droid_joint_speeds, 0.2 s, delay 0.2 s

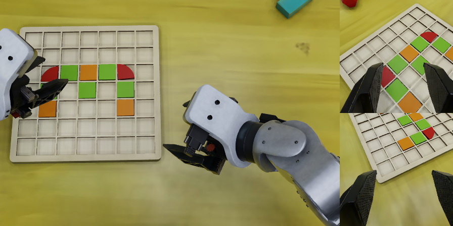R joints -33 -44 27 -18 34 45 31, 282 -30 74, 33 74 -58, 90 -42 -2, 59. L joints -41 63 -34 6 -52 31 -26, 363 150 72, 58 -53 -62, -67 -74 1, 44. Camera 100 -19 705, 31 0 -95, 1 -100 0

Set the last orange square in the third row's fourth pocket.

[0.01, -0.01, -0.01, -0.02, 0.01, 0.00, 0.00, 0.28, 0.14, 0.09, 0.06, -0.05, -0.02, -0.11, -0.01, 0.46]
